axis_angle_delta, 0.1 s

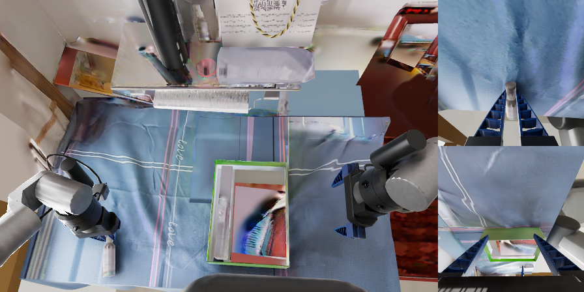R 325 -216 154, 1 25 -97, -100 2 -1, 100. L 243 384 18, -20 -3 -98, 17 -99 0, 19. Camera 144 -11 935, 39 10 -92, 5 -100 -8

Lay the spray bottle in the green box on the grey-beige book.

right position: 0.0 0.0 0.0; gripper: 10.1
left position: 0.0 0.0 0.5; gripper: 0.8
